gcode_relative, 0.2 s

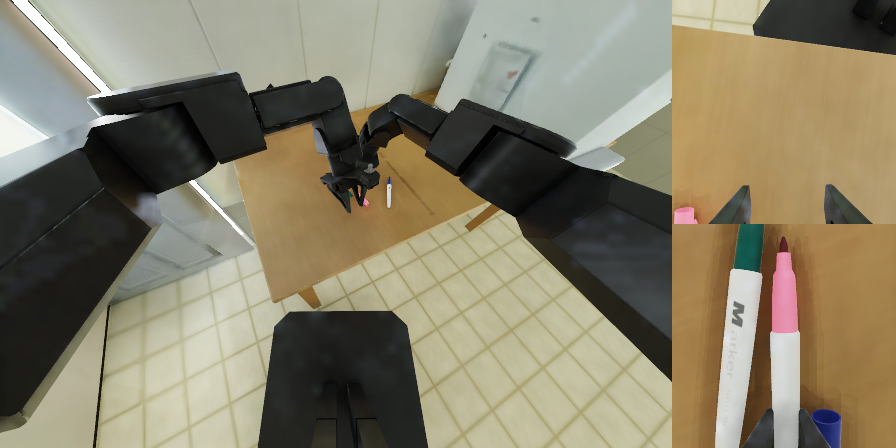R 694 -47 14, 13 26 -96, 99 6 15, 10. L 491 -22 89, -42 -28 -86, -55 83 0, 34. Base. Camera 220 25 470, 50 -1 -87, -1 -100 0

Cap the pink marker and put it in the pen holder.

T1 G91 G1 X-8.3 Y5.1 Z2.7 A-0.9 B0.9 C0.4 S1.1
T2 G91 G1 X0.0 Y0.0 Z0.0 A0.0 B0.0 C0.0 S35.1
